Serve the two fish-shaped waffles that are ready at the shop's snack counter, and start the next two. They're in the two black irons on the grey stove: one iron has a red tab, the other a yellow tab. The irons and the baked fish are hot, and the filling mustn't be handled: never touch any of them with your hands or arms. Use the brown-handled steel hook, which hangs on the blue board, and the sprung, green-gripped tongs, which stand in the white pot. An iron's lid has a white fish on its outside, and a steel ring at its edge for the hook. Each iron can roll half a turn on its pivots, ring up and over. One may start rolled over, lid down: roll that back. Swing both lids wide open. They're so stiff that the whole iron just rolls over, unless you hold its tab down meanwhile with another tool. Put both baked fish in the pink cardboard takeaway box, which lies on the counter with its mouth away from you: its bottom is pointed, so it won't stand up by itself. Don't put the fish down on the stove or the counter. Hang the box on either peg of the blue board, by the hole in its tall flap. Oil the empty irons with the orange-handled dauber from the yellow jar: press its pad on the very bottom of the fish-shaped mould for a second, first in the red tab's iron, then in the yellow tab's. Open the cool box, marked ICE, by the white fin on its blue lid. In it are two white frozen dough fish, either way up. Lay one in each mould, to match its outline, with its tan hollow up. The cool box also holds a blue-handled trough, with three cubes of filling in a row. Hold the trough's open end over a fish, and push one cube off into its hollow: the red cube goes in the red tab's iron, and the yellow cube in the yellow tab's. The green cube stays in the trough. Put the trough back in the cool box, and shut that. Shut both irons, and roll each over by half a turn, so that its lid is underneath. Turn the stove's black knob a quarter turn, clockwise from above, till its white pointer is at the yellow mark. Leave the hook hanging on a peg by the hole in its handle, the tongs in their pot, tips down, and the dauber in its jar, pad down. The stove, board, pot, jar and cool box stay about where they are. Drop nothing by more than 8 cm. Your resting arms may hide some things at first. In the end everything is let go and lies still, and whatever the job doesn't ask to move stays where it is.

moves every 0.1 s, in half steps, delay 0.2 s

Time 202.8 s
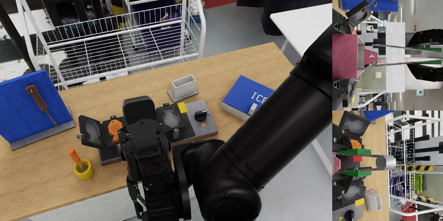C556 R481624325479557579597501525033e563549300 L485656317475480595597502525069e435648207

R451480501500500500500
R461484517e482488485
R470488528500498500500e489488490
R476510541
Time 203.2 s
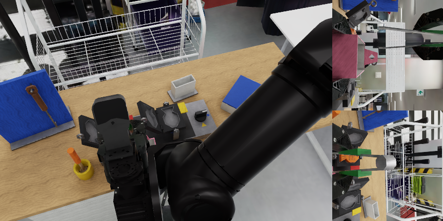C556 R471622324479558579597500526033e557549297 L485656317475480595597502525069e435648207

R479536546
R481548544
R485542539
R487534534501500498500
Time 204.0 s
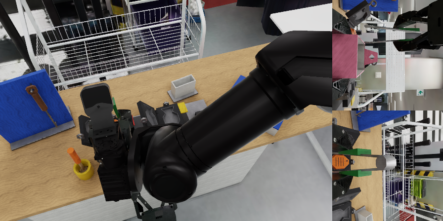C556 R464633338479558579596499527033e553558300 L485656317475480595597502525069e435648207

R493508508
R494510511
R492510510
R492510510e504524508
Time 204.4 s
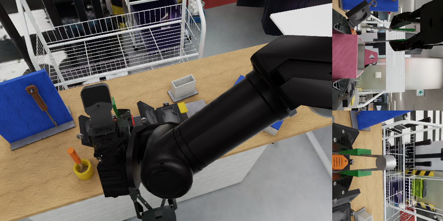C556 R463635340479558579596499527033e553562301 L485656317475480595597502525069e435648207

R495510509
R497508508
R498502506
hold
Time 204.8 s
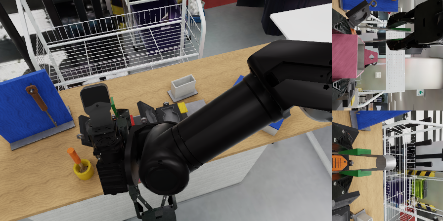C556 R462637341479558579596499527033e553565302 L485656317475480595597502525069e435648207

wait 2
R499508502498498499500
R499516502
R503516505497500497500
R503512505
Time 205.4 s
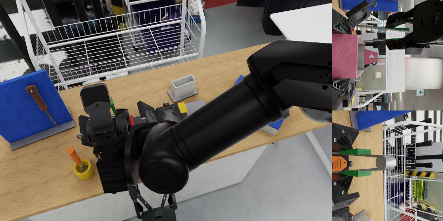C556 R462638341478558578596499528033e553566302 L485656317475480595597502525069e435648207

R499510502e504524508
R500514500e506530508
R501518498
R500510500
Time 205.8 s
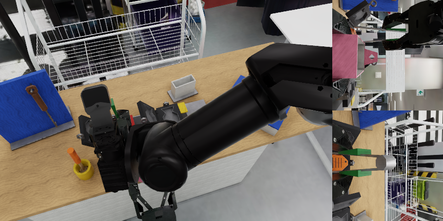C556 R462641342479559578596498528033e553568303 L485656317475480595597502525069e435648207

R500502500500502500477
R502500501500502500477
R500500500499500502482
R498500499499500502486
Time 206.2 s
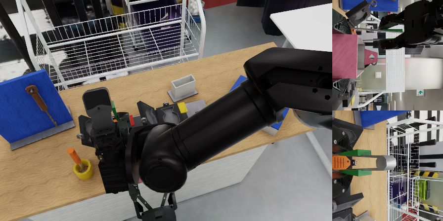C556 R462642342479560578596498527025e553570303 L485656317475480595597502525069e435648207

R498500499500500500486
R498500499500500500486
hold
hold
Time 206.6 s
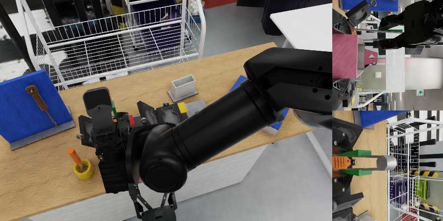C556 R462642342479560578596498527025e553570303 L485656317475480595597502525069e435648207

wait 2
R496496499
R494492498
R494484498
R496476499
R496460499
R498446499e516486503
R504446487e518484504
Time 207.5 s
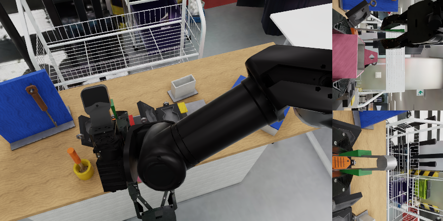C556 R462638342479560577596498527025e554568303 L485656317475480595597502525069e435648207

R509454473
R518452441
R525442424
R525442413499498502490
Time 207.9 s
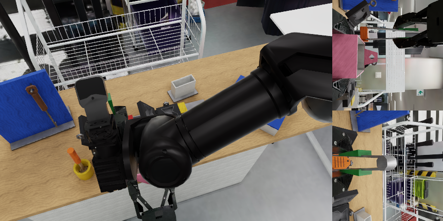C556 R464629336480560578596498526025e557564303 L485656317475480595597502525069e435648207

R527444418
R539466433499498504490e514444484
R548484444e516442482
R537498470
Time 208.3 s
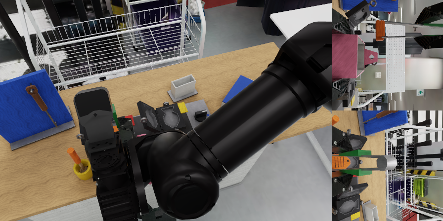C556 R470619320478560577596501527025e559557302 L485656317475480595597502525069e435648207

R536506487
R544512496e518470491
R542514493500500500490e515462486
R534506494
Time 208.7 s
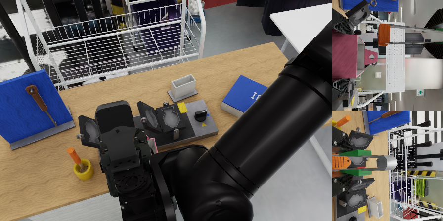C556 R478620316477560576596502527025e562551300 L485656317475480595597502525069e435648207

R522504497
R516504501
R518504504e502468482
R520506504499500502490e501462477
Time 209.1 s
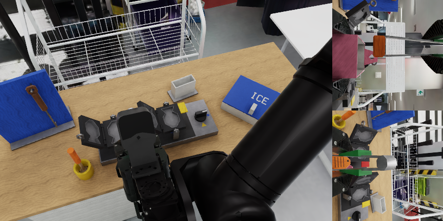C556 R482621315477560577596502528025e564546298 L485656317475480595597502525069e435648207

R517500506
R519504506
R517504506
R513504504e499484489
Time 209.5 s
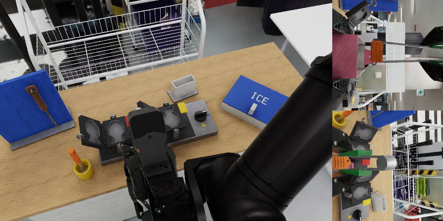C556 R485623316476560576596503528025e565542296 L485656317475480595597502525069e435648207

R509502503e496484488
R506498500
hold
hold
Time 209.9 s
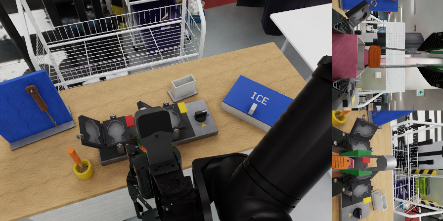C556 R487623317476560576596503528025e565541295 L485656317475480595597502525069e435648207

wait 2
R499514502503504499490
R499530504505508497490
R497544503
R499550502
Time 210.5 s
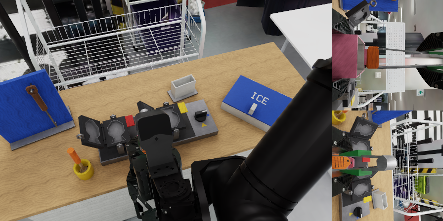C556 R487626317478559578597501526025e562542295 L485656317475480595597502525069e435648206

R501544503 Le508506484
R500534500 Le508508482
R497516501499500502514 L499502497
R502508501498500499508
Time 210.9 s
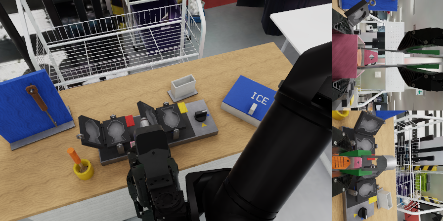C556 R487634317479558579597501525025e556546295 L485656317475480595597502525069e435648205

R499500502500500500505
hold
hold
hold
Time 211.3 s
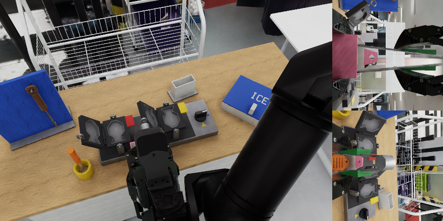C556 R487635317479559578597501525033e556548296 L485656317475480595597502526069e436649205

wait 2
R500486500
R500474500
R502456501
R502446501
R506450519
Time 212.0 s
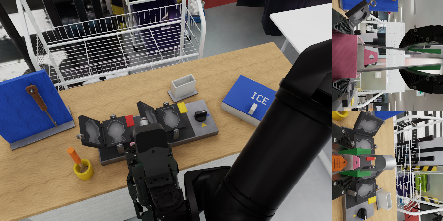C556 R487630317479559578597501525033e559545296 L485656317475480595597502525069e436649204

R510460535e550468495 Le506504487
R518470552500498500500e558472496 Le507506485
R519470563
R522480554501500498500
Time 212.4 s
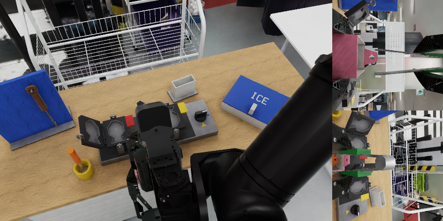C556 R488622323477559578596501527033e568541296 L485656317476480595597502525069e436649203

R520496553501498498500 L482496490
R522510562 L466492482
R523514563500498500500 L460494480
R522518562e539522517 L453490476
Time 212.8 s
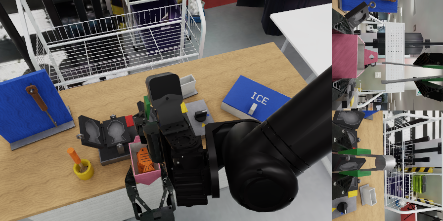C556 R492621335477559578596501528033e578539297 L482655315475480595597502525069e434648201

R525522565501498498500e538528519 L443488468e465472459
R526528568 L437486467500498500490e463468454
R517518544 L459492478
R517518546500498500500 L456490479
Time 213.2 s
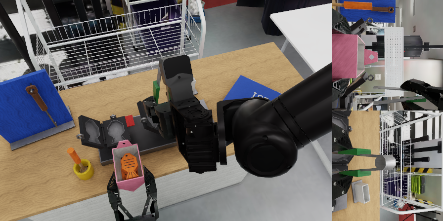C556 R496624348475558577595500531033e585543299 L471653310475480595597502526069e427642195

R517520556 L444488471
R529526571499500497500 L434488465500498500490
R518516546 L457492477
R518516546 L456492479
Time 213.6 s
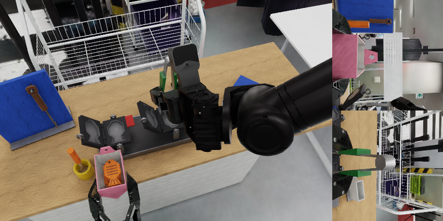C556 R499628358474559577595500533033e588545301 L461651304475480595597502526069e421635189

R518522554501496498500 L444488473499498497490
R527526570e522528511 L432488469e470452469
R520516549e518524510 L456490479e484472478
R517516546500500500500 L454494487
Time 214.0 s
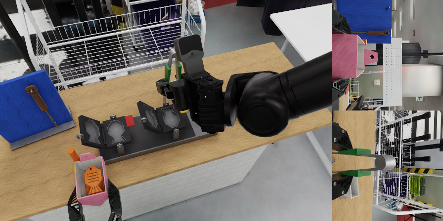C556 R503632369473558577594499534033e590548302 L451648299474480594596501527069e415628186

R514518553 L438490490500498500490
R527524570500498500500 L425490490
R520518547 L452494492
R522518547 L451492503500496500490
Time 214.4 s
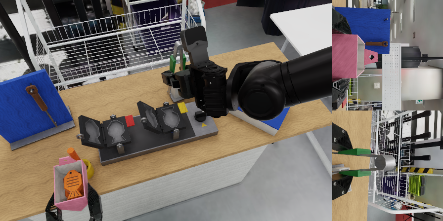C556 R505636379471558576593499536033e592552304 L439647297473481594596501528069e411621183

R518520554501498498500 L439488513
R525524565 L429482518502496501490
R519518551501498498500 L434480529502494501490
R515514537e504522508 L439478539500492500490
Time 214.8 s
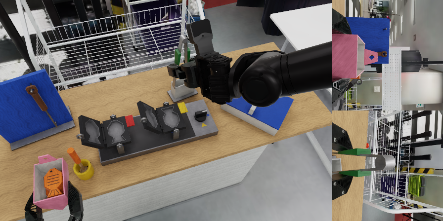C556 R509640390471558576593498537033e592556305 L428645299471481594596500530069e408615183

R513512532e504520506 L439472543502492501490
R506508519 L461482527501494503490
R502502507 L461484527501494503490
L452482537500492500490
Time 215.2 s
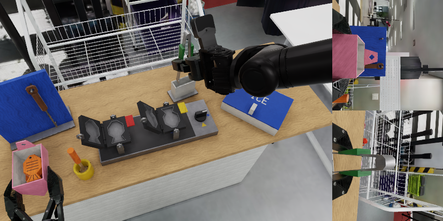C556 R512642396471558576593498537033e592559306 L418641306467480592594501534069e407613185

L441472546503490499490
L463482530
L466484527500496500490
L461488529500494500490
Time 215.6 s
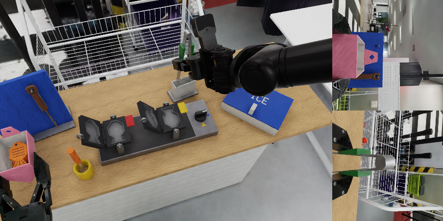C556 R512642396471558576593498538033e592559306 L409637313462480590592500538069e406614187

L459480529502494501490e504510506
L469488523
L473490516500496500490
L484494510
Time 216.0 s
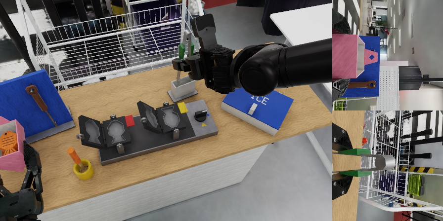C556 R512642396471558576593498538033e592559306 L403635318460480590591500541069e407615189

L486494510
L484496510500496500490
L482492509
L484492510
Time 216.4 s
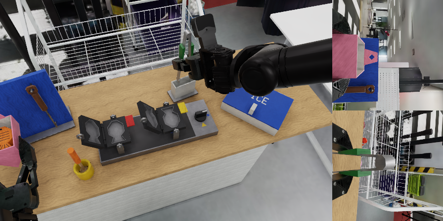C556 R512642396471558576593498538033e592559306 L401634320459480589591500542069e407615189

L484494510
L484494510501496498490
L489496507
L492496504
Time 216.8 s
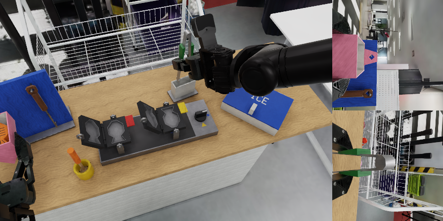C556 R512642396471558576593498538033e592559306 L398633322457481588590500543069e407616190

L494498500
L496500501
L496500501
L496498501
L496498501
L496498501
L496498499
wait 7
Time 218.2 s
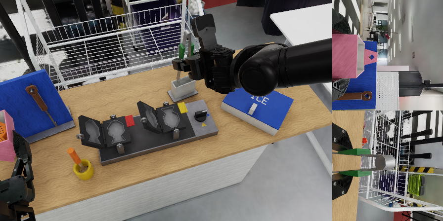C556 R512642396471558576593498538033e592559306 L397633323457481588590499544069e407616191

hold
R500506500497498501500 L497502509
R500514500 L494504517
R504520501497500501500 L489508526
R502524501 L486510529
R502534501 L486510531
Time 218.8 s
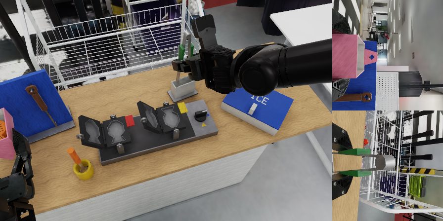C556 R511644396469559574592499539033e592560307 L396633325456480588590499544069e408618193

R502542501 L484510530
R503530499 L489506520
R502524501 L494506513
R499522502 L494506511
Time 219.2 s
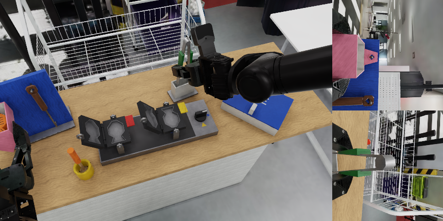C556 R512651396469560574592499539033e591564308 L394635331456480588590499544069e409622196

R503528499 L495506509
R504522501 L497506508
R502516501 L497506508
R500512500 L498504506
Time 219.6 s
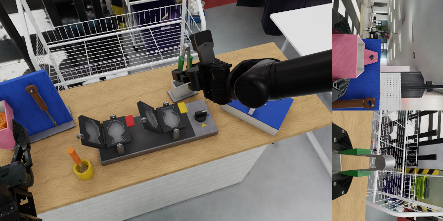C556 R512655396469560574592500539033e590566308 L393635332456480588590499544069e410623197

R500512500 L501504503
R502514501
R502516501
R502510501
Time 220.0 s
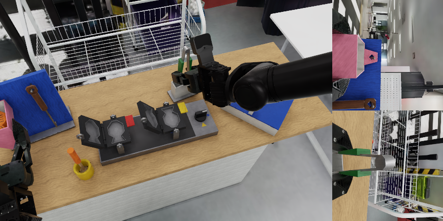C556 R512657396469559574592500539033e589568309 L392636333456480588590499544069e410623197

hold
hold
hold
hold
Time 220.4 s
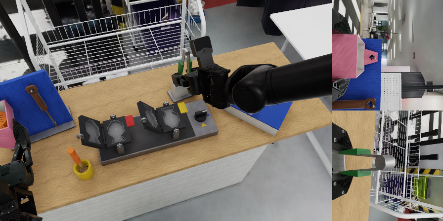C556 R512659396469560574592499539033e589569309 L392636333456480588590499545069e410623198

R500500500501500498529 L500500500499500502522
R500500500501498498529 L500500500499500502522
R502500501500500500523 L500500500500500500520
R504500501500500500509 L500502500500500500510
hold
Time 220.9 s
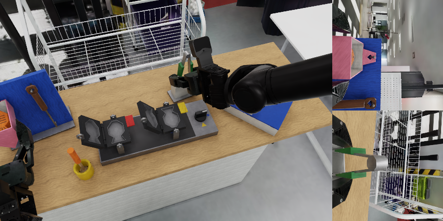C556 R511659396469559574592499539060e588569309 L393636333456480588590500544088e410623198

hold
hold
hold
hold
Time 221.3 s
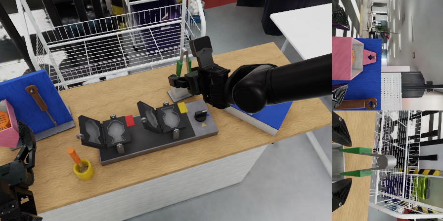C556 R512659396469559574592499539062e589569309 L392636333456480588590500545090e410623198

hold
R506486481 L512506477
R514472463 L522510453
R520466454498504499500 L533520431
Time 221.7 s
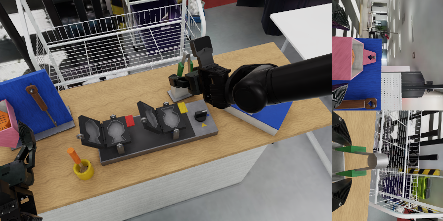C556 R513658395469560574592499539062e590567308 L393636331456480588590499544090e410623196

R523470451498506499500 L540520423
R536486455497516501495 L545522441491514495492
R549504459497526501495 L545518465484524492492
R566518452496540501489 L548510482475534492480
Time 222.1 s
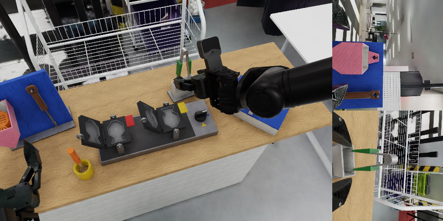C556 R517652387473560575594499535061e596563307 L400639319458481589590500543090e408618190

R580522444494548500491e525530502 L558512490469542492484
R584526437491550501488e524536504 L559510492468546496475
R586526438493552502492 L562514491467546498482
R586526438493554502493 L559512492466546501480
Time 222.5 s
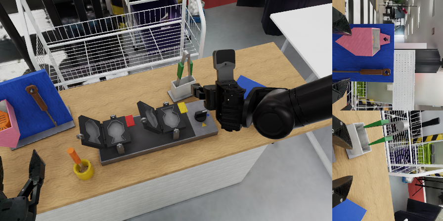C556 R533654379497562579600499504051e601566306 L410642316482500598598500518071e403600185

R586526438493552502500 L557506494466546506487
R580522442495550503500 L557504494470548509490
R577522445495548503500 L555506493469546511495
R558520458495536503500 L548506495471542511500
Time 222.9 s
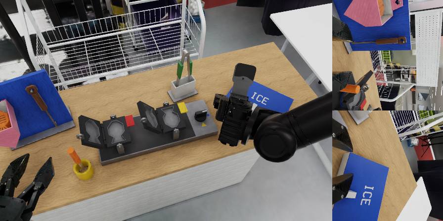C556 R554659366530565570592500461043e601571307 L425646314521528594598501478048e401583183

R542516470496524501500e478488503 L545500498473542512500
R522508484497512501500e472474503 L534500501479532508500e496516513
R505496497 L522494505487520506500
R501498498 L511502499492510504500
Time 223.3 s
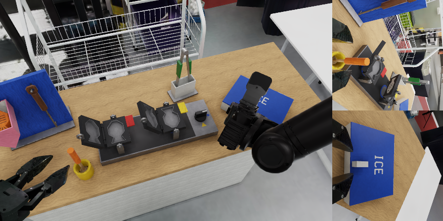C556 R563662359541567562583499445043e599572308 L434647312542546578588501452047e401580184

hold
hold
hold
hold
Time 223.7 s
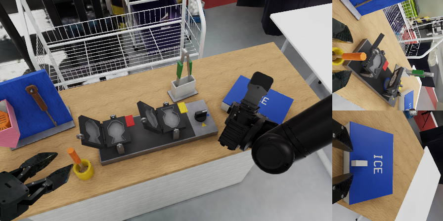C556 R564662359541567562583500444043e598570308 L436647313546550573584500447047e400582185

hold
hold
hold
hold
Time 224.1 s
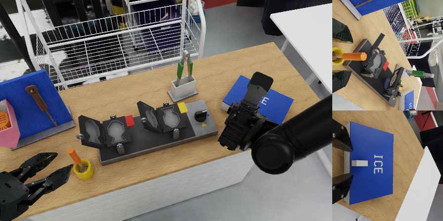C556 R564662359541567562583500444043e598570308 L436647313546550573585500447047e400582185

hold
hold
hold
hold
